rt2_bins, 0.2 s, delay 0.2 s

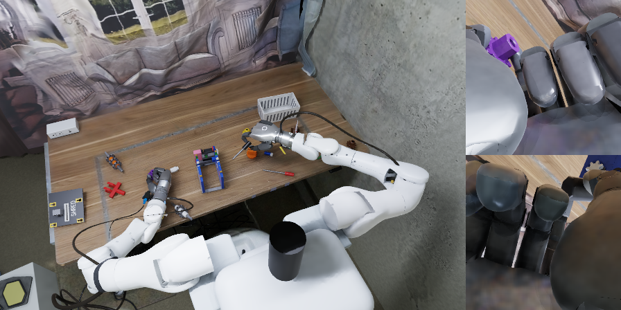R 493 -152 178, 34 28 -90, -86 -30 -42, 15, tips -45 -153 229, -44 -177 229, -8 -128 156, 13 -124 144, 20 -139 139. L 588 274 32, 86 49 -9, 50 -87 2, 25, tips -52 154 224, -51 187 224, -16 144 139, 0 148 130, 17 150 127. Camera -195 170 1238, 52 -19 -83, -34 -94 0

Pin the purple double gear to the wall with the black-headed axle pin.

0 128 128 128 128 128 128 255 128 128 128 128 128 128 128 128 128 128 128 128 128 128 128 128 128 138 128 128 128 255 128 128 128 128 128 128 128 128 128 128 128 128 128 128 128
